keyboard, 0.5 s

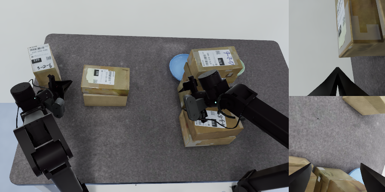R 230 708 449, -40 81 42, -36 -56 74, 68. L -214 742 523, 56 18 81, -9 98 -15, 0. Camera 911, 9 84 54, 99 -11 0

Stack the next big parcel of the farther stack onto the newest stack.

R> a53 f10 w27 i2 q1 j8 x1
